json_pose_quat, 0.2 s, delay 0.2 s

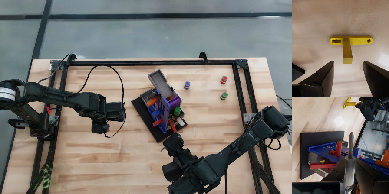R -102 -64 206, 66 47 -59, 42 41 81, 11. L 79 195 71, 35 -5 -93, 14 99 0, 35. Camera -310 11 1041, 43 1 -90, 0 -100 -1
{"right": {"position": [-0.102, -0.064, 0.206], "rotation": [0.228, 0.373, 0.809, 0.393], "gripper": 0.011}, "left": {"position": [0.079, 0.195, 0.071], "rotation": [0.180, 0.071, 0.981, -0.011], "gripper": 0.035}}

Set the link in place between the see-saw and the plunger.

{"right": {"gripper": 0.000}, "left": {"position": [0.082, 0.194, 0.062], "rotation": [0.180, 0.072, 0.981, -0.010], "gripper": 0.036}}
